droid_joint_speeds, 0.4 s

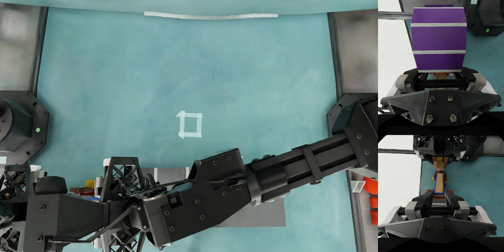R joints 19 37 -44 171 -65 -162, -176 144 215, -4 55 -84, 100 4 -2, 31. L joints -46 -18 38 0 69 132, -181 290 136, -1 0 -100, 100 3 -1, 63. Camera -131 8 668, 21 -1 -98, 0 -100 1

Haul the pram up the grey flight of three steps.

[0.00, 0.00, -0.01, 0.00, 0.00, 0.00, 1.00, 0.01, 0.00, 0.00, -0.01, 0.00, 0.01, 0.00]
